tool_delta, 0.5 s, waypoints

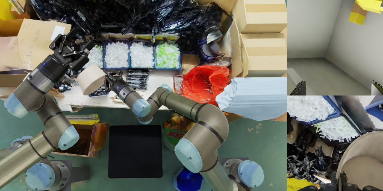R -193 1194 474, -63 35 70, -59 38 -72, 6. L -187 707 410, 67 -16 73, -67 29 68, 87. Camera 1396, 0 96 29, 100 0 0

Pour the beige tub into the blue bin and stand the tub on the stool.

R436487386486538510494 L500500500500500500501
